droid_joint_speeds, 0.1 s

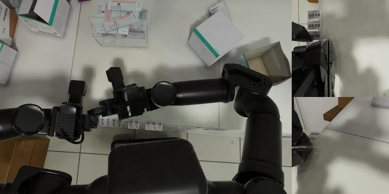R joints 114 -157 -86 -114 -143 9 -38, 237 217 19, -11 73 -68, 20 -65 -73, 2. L joints 33 111 14 -152 153 17 62, 197 221 13, 0 0 -100, -10 -100 0, 19. Camera 150 5 849, 18 0 -98, -3 -100 0

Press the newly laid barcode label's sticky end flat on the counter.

[0.00, 0.01, 0.01, 0.01, 0.01, 0.01, 0.02, 0.97, 0.00, 0.00, 0.00, 0.00, 0.00, 0.00, 0.00, 0.85]
